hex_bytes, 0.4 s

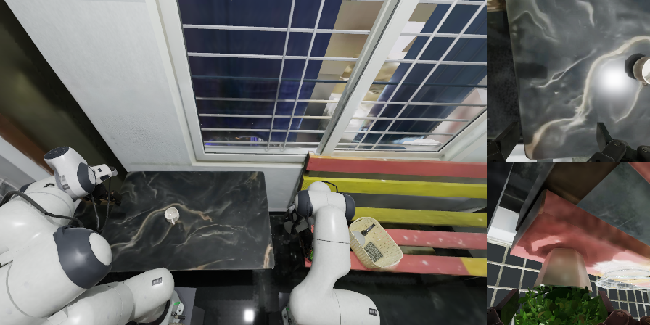R 480 1288 322, 42 58 -70, 85 2 53, 88. L -591 835 428, 1 100 0, 100 -1 -3, 87. Camera 1081, 2 77 64, 100 -3 0

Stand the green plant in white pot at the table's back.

7FA8007FF800800800010800800800800800800006
